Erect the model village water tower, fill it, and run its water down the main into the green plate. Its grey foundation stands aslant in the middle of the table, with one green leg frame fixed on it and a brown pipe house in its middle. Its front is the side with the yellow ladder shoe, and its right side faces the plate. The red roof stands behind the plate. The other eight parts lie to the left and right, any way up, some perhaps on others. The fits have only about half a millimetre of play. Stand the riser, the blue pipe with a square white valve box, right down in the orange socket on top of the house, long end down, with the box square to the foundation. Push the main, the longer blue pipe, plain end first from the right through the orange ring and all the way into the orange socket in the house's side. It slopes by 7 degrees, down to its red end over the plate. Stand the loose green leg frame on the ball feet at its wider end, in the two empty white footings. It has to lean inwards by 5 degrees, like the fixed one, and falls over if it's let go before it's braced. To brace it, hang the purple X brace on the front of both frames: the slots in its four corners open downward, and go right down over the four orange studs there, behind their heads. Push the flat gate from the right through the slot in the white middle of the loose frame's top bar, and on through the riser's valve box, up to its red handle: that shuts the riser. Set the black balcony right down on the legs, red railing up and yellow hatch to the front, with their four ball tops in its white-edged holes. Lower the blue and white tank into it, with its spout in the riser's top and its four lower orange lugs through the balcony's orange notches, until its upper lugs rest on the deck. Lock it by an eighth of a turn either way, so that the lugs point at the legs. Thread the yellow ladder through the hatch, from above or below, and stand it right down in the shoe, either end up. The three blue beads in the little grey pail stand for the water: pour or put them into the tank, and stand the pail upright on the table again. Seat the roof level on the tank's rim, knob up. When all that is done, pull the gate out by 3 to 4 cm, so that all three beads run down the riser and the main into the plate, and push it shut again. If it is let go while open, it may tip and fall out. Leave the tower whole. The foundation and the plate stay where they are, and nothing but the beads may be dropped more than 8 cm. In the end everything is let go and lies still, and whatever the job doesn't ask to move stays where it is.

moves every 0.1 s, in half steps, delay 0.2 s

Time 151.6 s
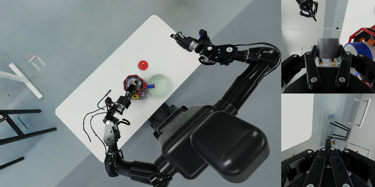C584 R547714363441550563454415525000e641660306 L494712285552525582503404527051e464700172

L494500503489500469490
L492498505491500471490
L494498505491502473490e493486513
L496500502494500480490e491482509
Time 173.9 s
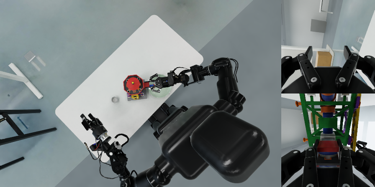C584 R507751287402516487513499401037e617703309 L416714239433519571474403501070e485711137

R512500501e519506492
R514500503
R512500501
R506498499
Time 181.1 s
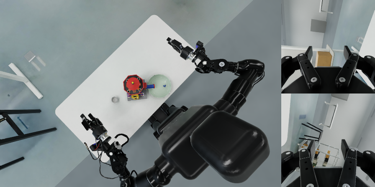C584 R544716358429517568472404495054e647688300 L416714239433519571474403501070e485711137

R516492520494510505500
R509496509
R502498502
hold
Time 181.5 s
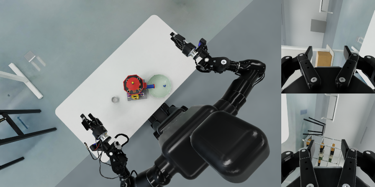C584 R547713362433517572477403501054e648687300 L416714239433519571474403501070e485711137

hold
hold
hold
hold
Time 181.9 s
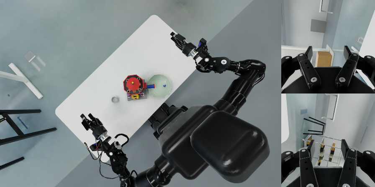C584 R547714362433517572477403501054e648687300 L416714239433519571474403501070e485711137

hold
hold
hold
hold
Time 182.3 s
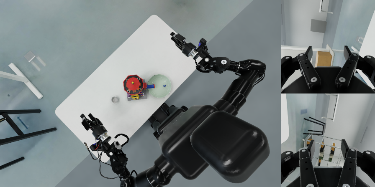C584 R547714362433517572477403501054e648687300 L416714239433519571474403501070e485711137

hold
hold
hold
hold
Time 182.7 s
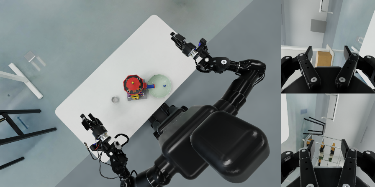C584 R547713362433517572477403501054e648687300 L416714239433519571474403501070e485711137

done
